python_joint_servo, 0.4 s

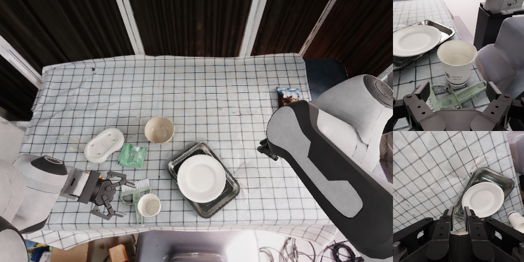R joints -3 -12 2 -141 24 130 56, 464 -201 245, 6 31 -95, -89 45 9, 16. L joints -10 17 31 -146 -54 107 123, 322 219 75, -19 -80 -58, -97 22 0, 85. Camera 233 -17 865, 40 2 -92, 3 -100 -1
right.servo_j([-0.052, -0.204, 0.038, -2.463, 0.422, 2.269, 0.986])
right.gripper.move(0.016)
left.servo_j([-0.178, 0.298, 0.536, -2.554, -0.937, 1.872, 2.142])
left.gripper.move(0.085)

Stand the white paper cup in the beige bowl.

right.servo_j([-0.048, -0.233, 0.038, -2.478, 0.403, 2.278, 1.006])
